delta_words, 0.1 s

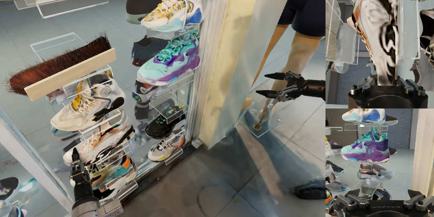R 324 411 529, -80 28 53, 56 1 83, 103. L -284 570 359, -41 1 91, 2 100 0, 32. Camera 1159, 0 71 71, 100 0 0

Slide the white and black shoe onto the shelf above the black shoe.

L right 19 up 3 near 23 tipaway 0 close 32
